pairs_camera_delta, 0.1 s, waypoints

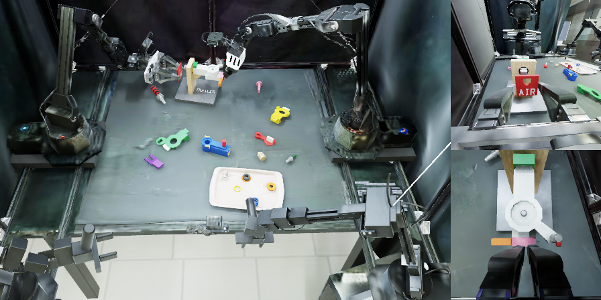R 3 -278 1424, -42 51 75, 20 -75 63, 0. L -179 -290 1455, 97 19 -12, -22 71 -66, 47. Camera 1017, 0 -65 -76

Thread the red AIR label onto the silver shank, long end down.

R: position x=-1 y=+1 z=-1 rotation rx=+0.1 ry=-0.6 rz=+0.1 | L: position x=+3 y=-8 z=-4 rotation rx=+1.7 ry=+1.0 rz=-0.9 grip=-43
